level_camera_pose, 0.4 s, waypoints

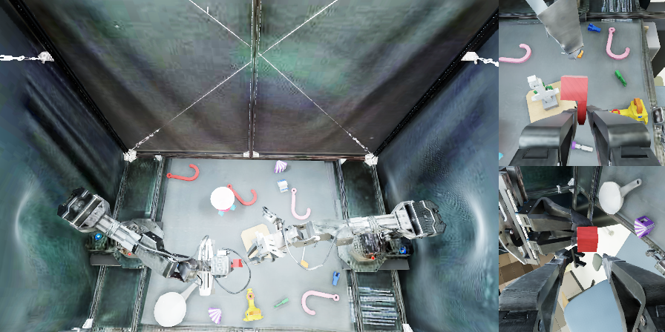R 9 891 111, -82 50 -28, 50 86 6, 36. L -46 930 102, 70 71 7, 4 6 -100, 8. Camera 1240, 1 90 44, 100 -1 0
R502723278418550472550586506036 L489732275570571507504506400008

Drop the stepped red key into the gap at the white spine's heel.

R498728278417549473549587506037 L489732276571570507504507400000
